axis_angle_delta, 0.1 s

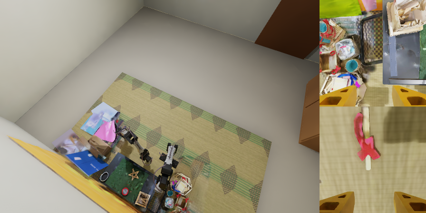R 90 40 -89, 0 -2 -100, 100 -3 0, 35. L 278 361 309, 48 3 -88, 2 -100 -2, 32. Camera 327 378 1814, -42 -24 -87, -49 87 0

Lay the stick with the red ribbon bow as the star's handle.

right position: -0.5 -0.2 -1.0; rotation: -0.07 0.67 0.74 1.6
left position: 0.0 0.0 0.0; rotation: 0.58 0.09 -0.81 0.1; gripper: 3.2
